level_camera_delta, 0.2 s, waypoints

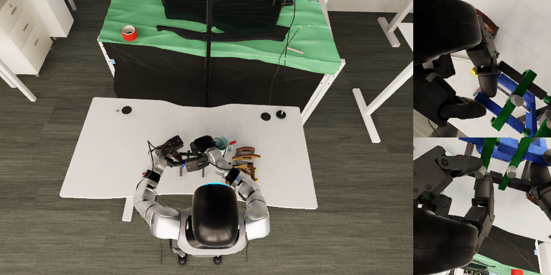R -18 991 469, -15 99 -3, -65 -7 76, 9, tips 4 75 128, 3 93 124, -44 44 62. L -97 1017 442, 64 67 -39, 1 -51 -86, 12, tips 18 -72 128, 17 -87 130, -33 -36 59. Camera 1129, 2 87 50, 100 -2 0

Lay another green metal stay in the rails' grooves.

R493503500502499499491i500500500 L500500500500500500488t500499500i500500500
